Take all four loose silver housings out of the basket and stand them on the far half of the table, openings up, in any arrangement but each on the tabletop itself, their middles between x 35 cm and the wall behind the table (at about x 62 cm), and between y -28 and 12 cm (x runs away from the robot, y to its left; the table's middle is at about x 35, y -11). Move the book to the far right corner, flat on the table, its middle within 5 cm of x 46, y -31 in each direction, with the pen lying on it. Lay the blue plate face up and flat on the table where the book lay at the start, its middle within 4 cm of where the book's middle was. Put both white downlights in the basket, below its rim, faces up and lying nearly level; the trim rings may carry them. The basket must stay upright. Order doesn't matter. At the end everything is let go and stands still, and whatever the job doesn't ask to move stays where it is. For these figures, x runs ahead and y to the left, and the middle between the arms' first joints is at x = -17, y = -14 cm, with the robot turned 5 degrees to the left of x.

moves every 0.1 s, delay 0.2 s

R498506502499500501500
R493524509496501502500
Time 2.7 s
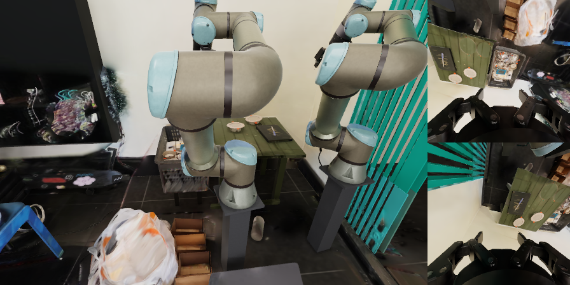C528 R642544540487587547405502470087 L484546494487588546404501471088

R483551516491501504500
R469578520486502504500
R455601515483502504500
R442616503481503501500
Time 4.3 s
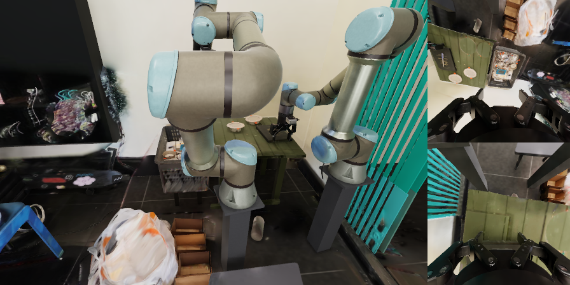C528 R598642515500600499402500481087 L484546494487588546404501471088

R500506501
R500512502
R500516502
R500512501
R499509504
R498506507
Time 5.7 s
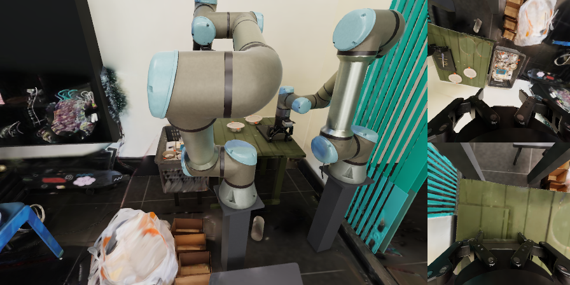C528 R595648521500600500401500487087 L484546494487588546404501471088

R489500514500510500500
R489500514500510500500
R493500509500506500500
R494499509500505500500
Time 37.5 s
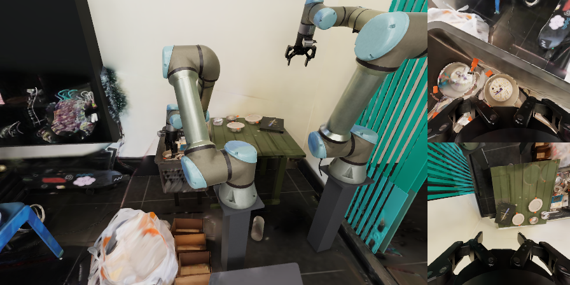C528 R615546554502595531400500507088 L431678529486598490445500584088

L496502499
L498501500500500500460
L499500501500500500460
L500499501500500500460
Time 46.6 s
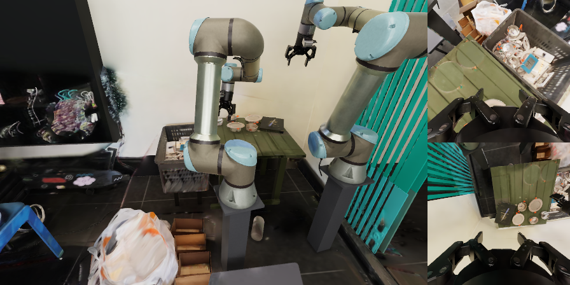C528 R615546554502595531400500507087 L504631548489598487425500566088

L411556458500490500500
L407560443500489500500
L419552447500490500500
L438542448500492500500
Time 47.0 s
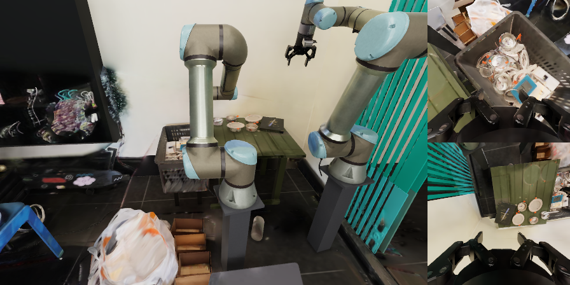C528 R615546554502595531400500507087 L465655532491598485416500554088

L449536449500493500500
L449536447500492500500
L479515476500497500500
L495504494
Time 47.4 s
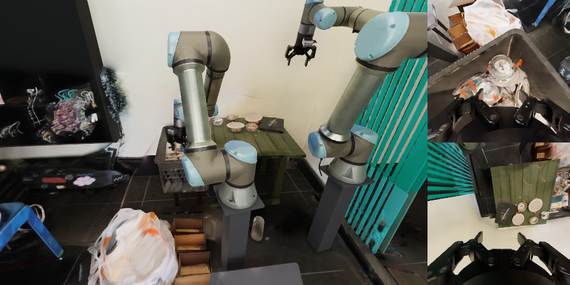C528 R615546554502595531400500507087 L444670513492598484411500545088

hold
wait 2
L499505498
L498511496
L497516495
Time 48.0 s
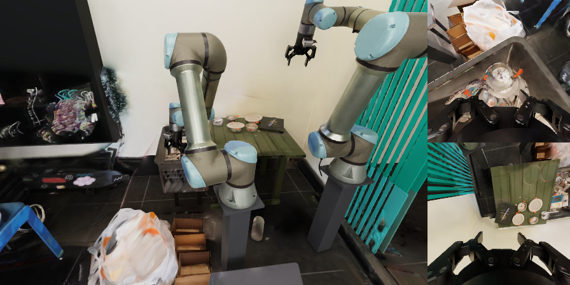C528 R615546554502595531400500507087 L443671512492598484411500545088

L498512496
L497508494
L496506491
L495506489
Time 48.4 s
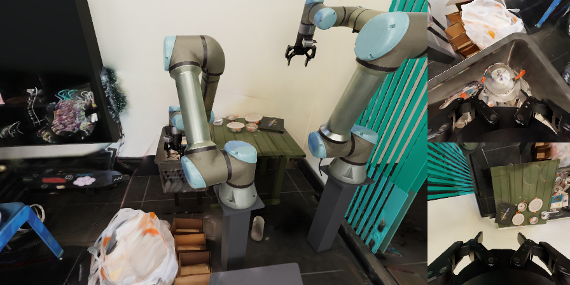C528 R615546554502595531400500507087 L442675510492598484411500545088

L495506490
L496505492
L496505492
L497505493
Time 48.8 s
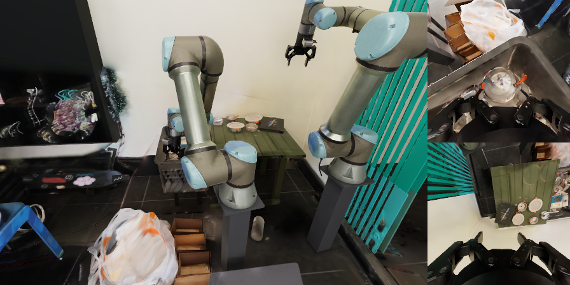C528 R615546554502595531400500507087 L441677507492598484411500545088

L497503495
L498503496
L498502495
L498502496
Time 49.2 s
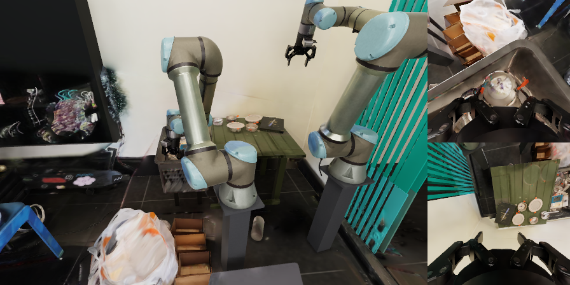C528 R615546554502595531400500507087 L440678505492598484411500545088

L499501498500500500460
L500501499500500500460
L500500500500500500460
L500500499500500500460
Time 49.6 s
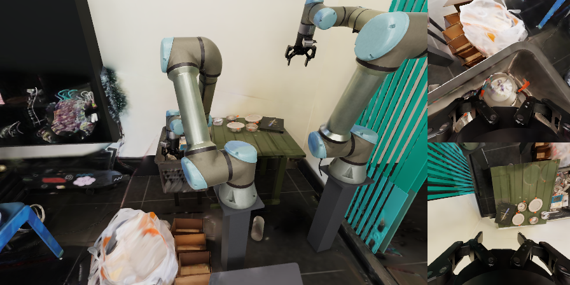C528 R615546554502595531400500507087 L439679504492598484411500545085

L500494499500500500460
L500488499500500500460
L500483500
L499488500
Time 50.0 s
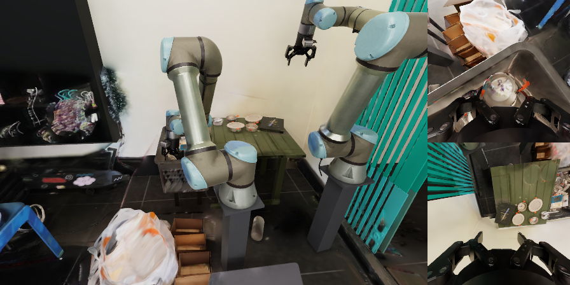C528 R615546554502595531400500507087 L439677504492598484411500545085

L499494500
L499498500
hold
hold
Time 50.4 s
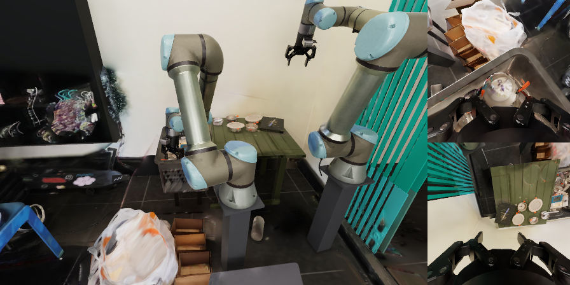C528 R615546554502595531400500507087 L439674504492598484411500545085

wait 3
L509493511500505500490
L534475537500518500490
L569451567500534500490
L600433580500546500490
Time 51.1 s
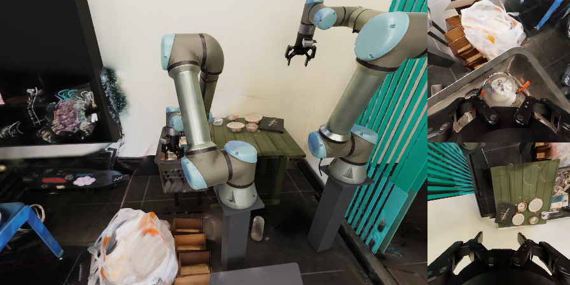C528 R615546554502595531400500507087 L443671508491598485414500552085

L615428573500550500490
L609435554500545500490
L577455531500531500490
L536479512500514500490
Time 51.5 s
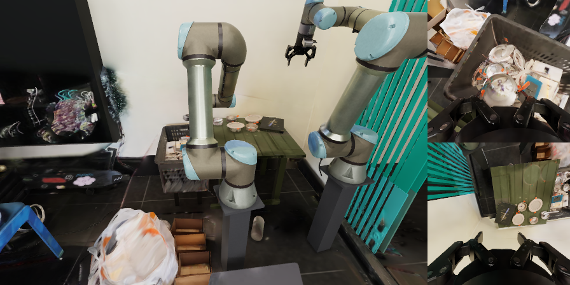C528 R615546554502595531400500507087 L481647535484598492458500591085

L509495502500503500490
hold
hold
hold
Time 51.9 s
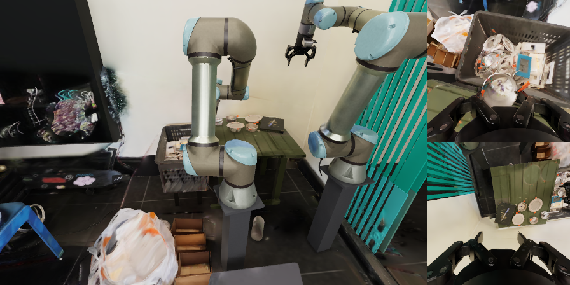C528 R615546554502595531400500507087 L490641538483598494469500595085

L522500517500510500490
L564499545500529500490
L583500553500537500490
L556501533500524500490
L516502508500507500490
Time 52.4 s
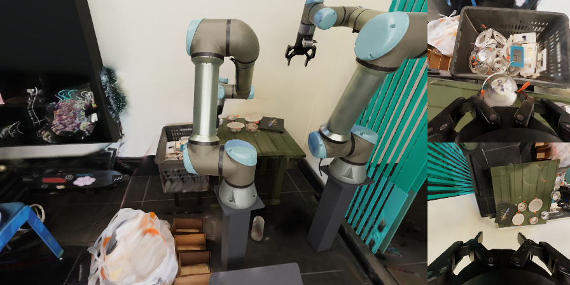C528 R615546554502595531400500507087 L510641551483598500500500600085

hold
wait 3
L500506500
L500510500
L500512500
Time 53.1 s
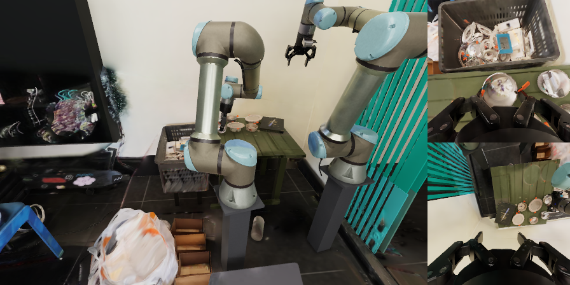C528 R615546554502595531400500507087 L512641553483598501503500600085

L500511500
L500507500
L500506500
L500506500
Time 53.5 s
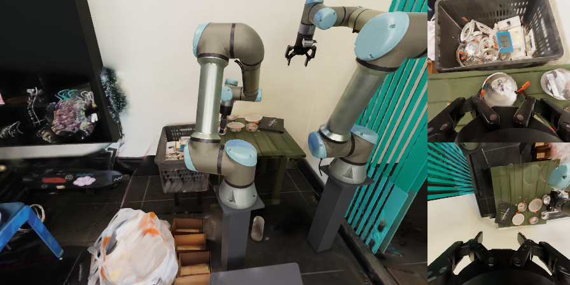C528 R615546554502595531400500507087 L512645553483598501503500600085

L500505500500500500514
L500502500
hold
hold
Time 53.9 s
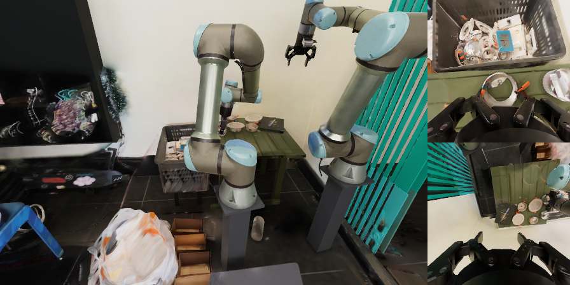C528 R615546554502595531400500507087 L512646553483598501503500600086

L500494499
L500488499
L500483500
L500482501
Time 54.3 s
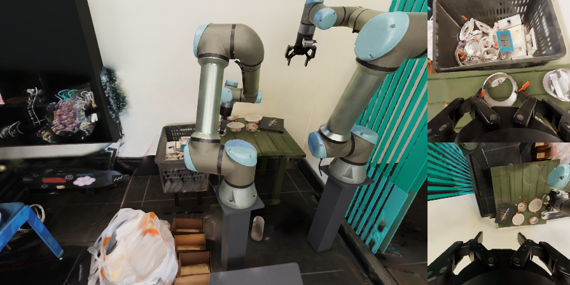C528 R615546554502595531400500507087 L512645552482598500503500600088

L500485501
L500491501
L500496501
hold
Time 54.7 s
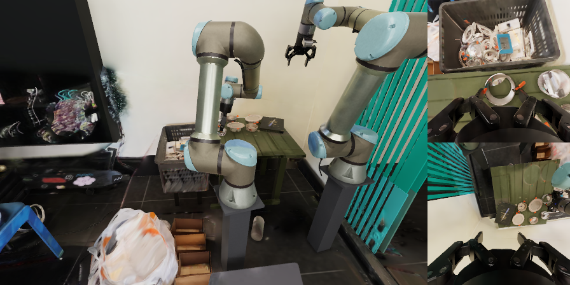C528 R615546554502595531400500507087 L512640552483598500503500600088

hold
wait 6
L489498502500499499500
L468494505500497497500
L460492506500497496500
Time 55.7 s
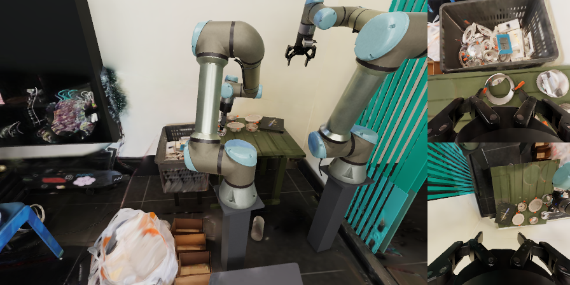C528 R615546554502595531400500507087 L510639553483599501503500600088

L474496503500498497500
L493501501
L500502500
L500502499
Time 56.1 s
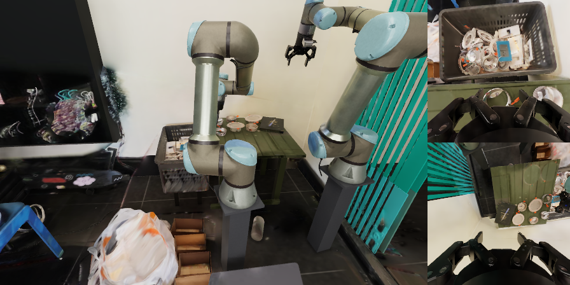C528 R615546554502595531400500507087 L501637554486599501500499600088

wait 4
L489511505499499499500
L459535516499497496500
L420566524499495493500
L392588521500493490500
L391590509501493491500
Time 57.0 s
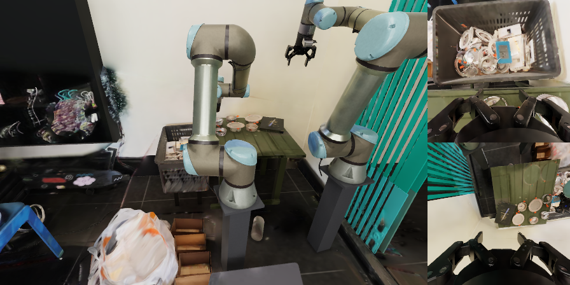C528 R615546554502595531400500507087 L488648559491600499497500600088

L420567499501495493500
L462533497501498497500
L490508499
hold
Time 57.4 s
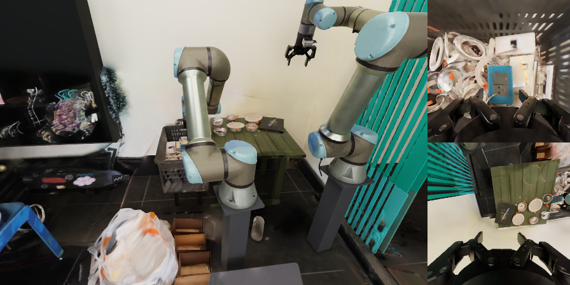C528 R615546554502595531400500507087 L457674560500600500490500600088

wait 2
L500504500500499500500
L500509500500497500500
L500512500500497500500
L500512499499497500500
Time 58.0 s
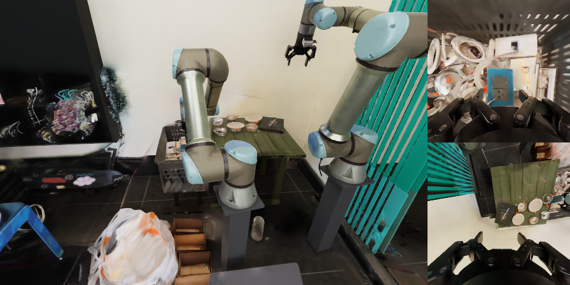C528 R615546554502595531400500507087 L457675561500600500489500599088

L500510499500497500500
L499508500
L500507500
L500508499
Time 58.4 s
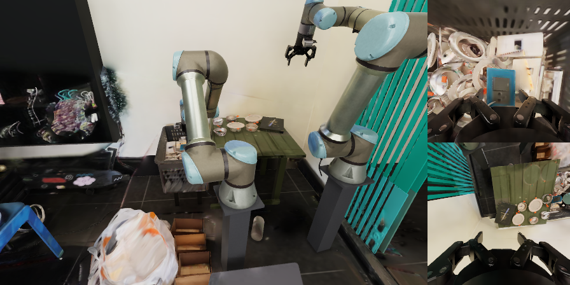C528 R615546554502595531400500507087 L457679561500600500485500599088

L500506500
L500506500
L500505500
L500503500500500500460
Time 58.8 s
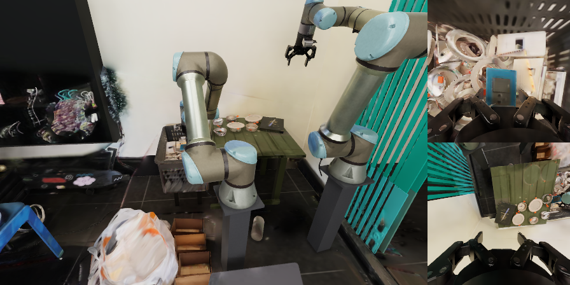C528 R615546554502595531400500507087 L457681560500600500485500599088

L500501500500500500460
L500501500499500500460
L500501500499500500460
L500501500500500500460
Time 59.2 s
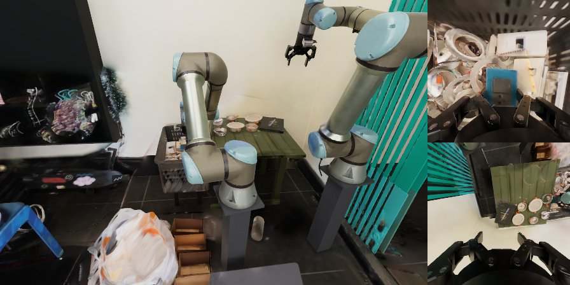C528 R615546554502595531400500507087 L457681560500600500485500599074

L500501499500500500460
hold
hold
hold
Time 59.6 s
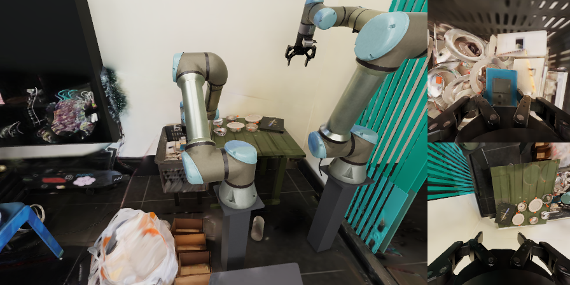C528 R615546554502595531400500507087 L457681561500600500485500599074

hold
L500495499
L500489500
L500483500
L500486501
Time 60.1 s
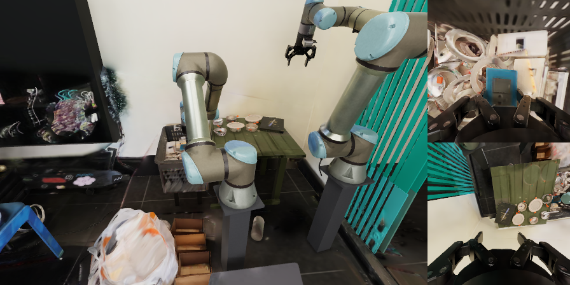C528 R615546554502595531400500507087 L457680560500600499485501599074

L500492501
L500497501
L500497501
L500497501
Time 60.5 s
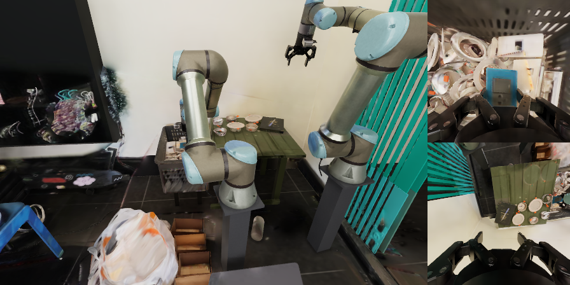C528 R615546554502595531400500507087 L457677560500600499485501599074

L500498502
hold
hold
hold
hold
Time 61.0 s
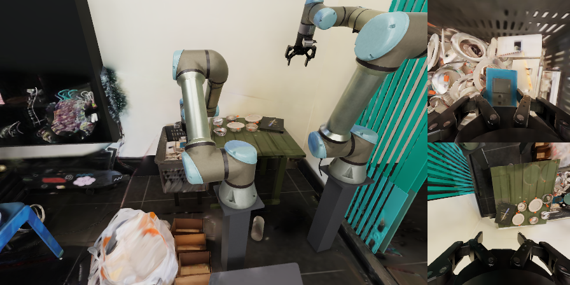C528 R615546554502595531400500507087 L457677560500600500485500599074

L507489503
L527460511500501500490
L555419517500503500490
L580385516501504500490
L594367503501504500490
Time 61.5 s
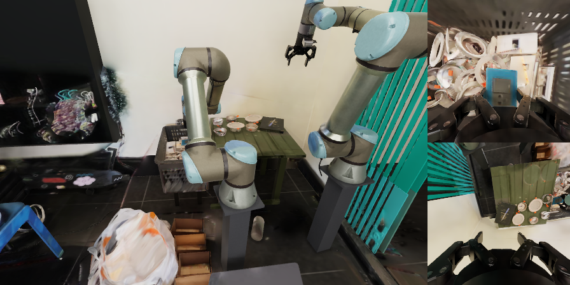C528 R615546554502595531400500507087 L466664563500600499487501599074

L563412497
L560416485500502500490
L560416475500502500490
L570399467500503500490
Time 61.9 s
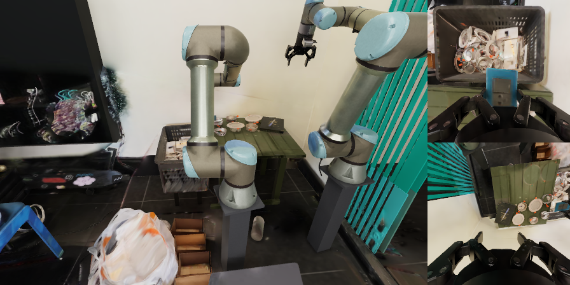C528 R615546554502595531400500507087 L492628563500600499490501600074

L542437473
L518473487
L504494497
hold
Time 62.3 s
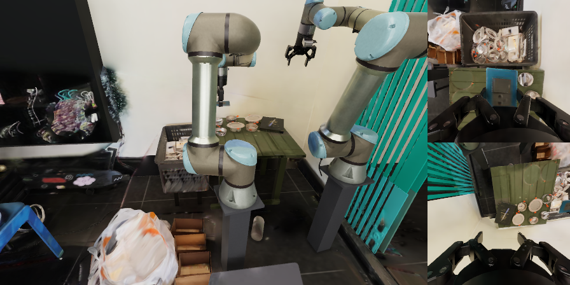C528 R615546554502595531400500507087 L511600554500600500493500600074

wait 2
L511507503
L542523508500502500490
L583545512500504500490
L619564508500506500490
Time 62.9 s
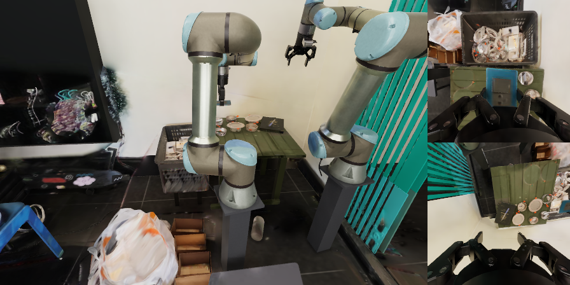C528 R615546554502595531400500507087 L516602555500600500493500600074

L639574496500506500490
L593549492500504500490
L589548481500503500490
L590550472500503500490
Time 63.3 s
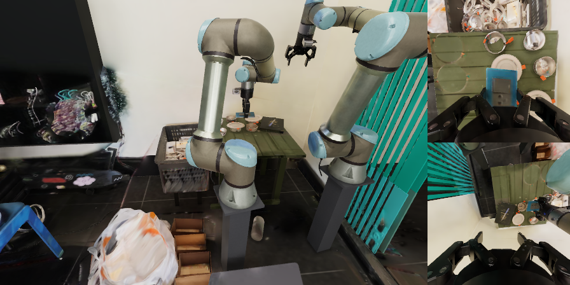C528 R615546554502595531400500507087 L560626556500600500501500600074

L606559462500505500490
L566539471500503500490
L528518486
L506505496
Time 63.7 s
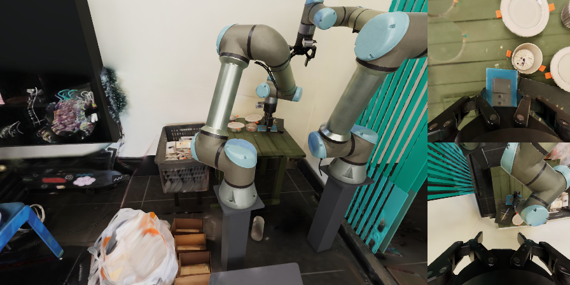C528 R615546554502595531400500507087 L591642545500600500505500600074

hold
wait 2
L500506500
L500510500
L500513500
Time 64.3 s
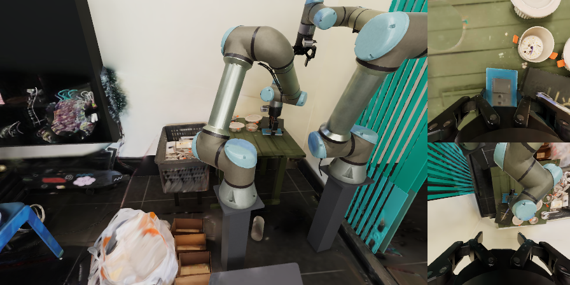C528 R615546554502595531400500507087 L592644544500600500505500600074

L500510500
L500509500
L500507500
L500505500500500500514
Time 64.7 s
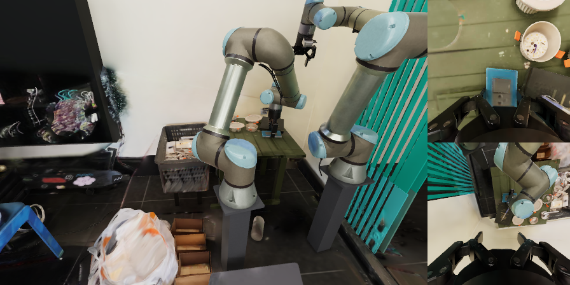C528 R615546554502595531400500507087 L592648544500600500505500600074

L500502500500500500514
L500500500500500500514
L500500500500500500509
hold
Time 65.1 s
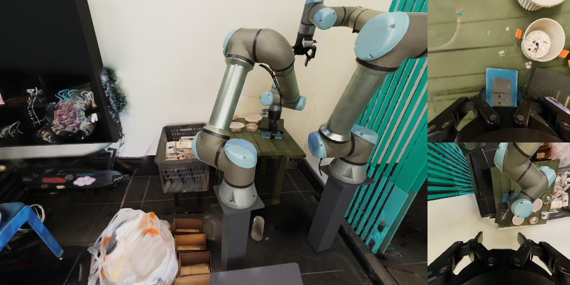C528 R615546554502595531400500507087 L592649544500600500505500600088

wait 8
L500494500
L500488500
L500486500
L500486500500500500460
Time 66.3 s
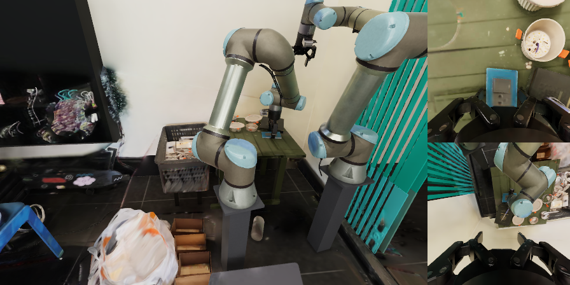C528 R615546554502595531400500507087 L592647544500600500505500600088

L500485500500500500460
L500484501500500500460
L501489501500500500464
L500495501500500500478
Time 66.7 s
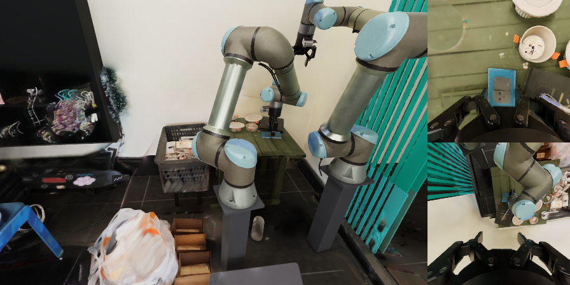C528 R615546554502595531400500507087 L592643544500600500505500600056

L500498500500500500489
hold
hold
hold
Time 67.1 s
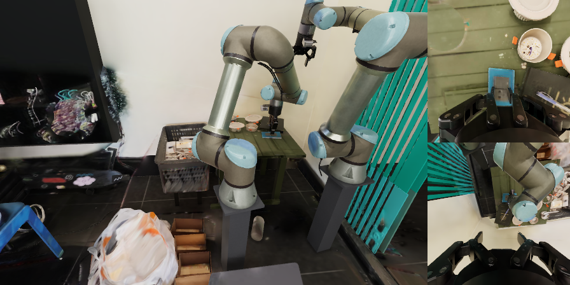C528 R615546554502595531400500507087 L592642544500600500505500600034

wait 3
L498500501501501499500
L493499504503502497500
L485497509506503495500
L477495513509504493500
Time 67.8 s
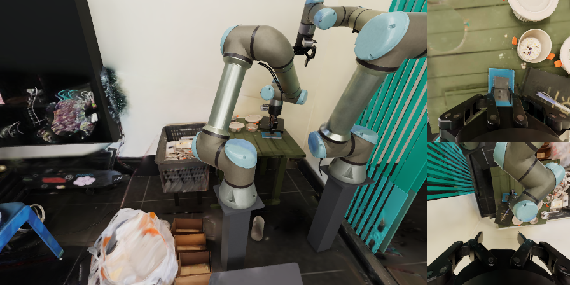C528 R615546554502595531400500507087 L591641545501600501506499600034

L469492515512505492500
L462489514515506492500
L457485513518507492500
L452481510520508493500
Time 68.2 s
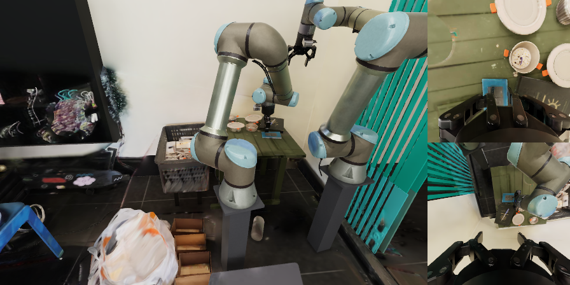C528 R615546554502595531400500507087 L581639550511598515511484598034

L449478507521508494500
L448475502521507495500
L449474498521506497500
L452474494520505499500
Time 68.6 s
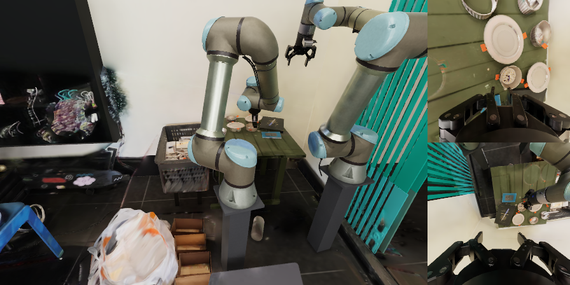C528 R615546554502595531400500507087 L563631552521590538518458589034

L457476491518504500500
L464479490515503500500
L473483491512503501500
L483489494508502501500
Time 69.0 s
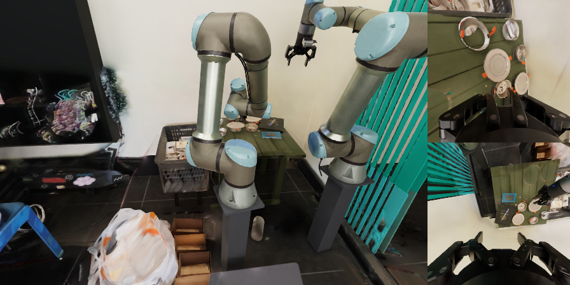C528 R615546554502595531400500507087 L546622550524578557522438575034

L493495497503501501500
L498499500
hold
hold
